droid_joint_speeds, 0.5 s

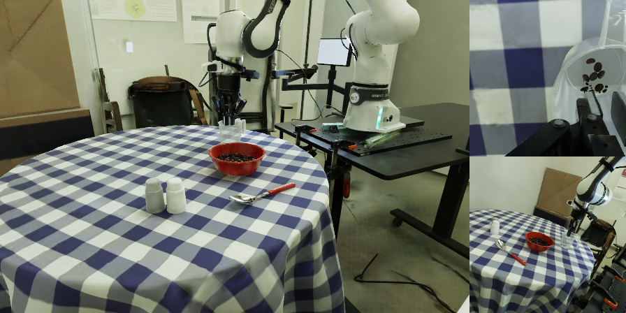R joints -4 17 -11 -139 9 157 -55, 474 -139 85, 1 0 -100, -54 84 -1, 17. Camera 851 763 347, -38 -85 -37, -91 41 0

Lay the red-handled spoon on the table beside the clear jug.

[0.22, -0.07, 0.07, -0.04, -0.07, -0.01, 0.52, 0.81]
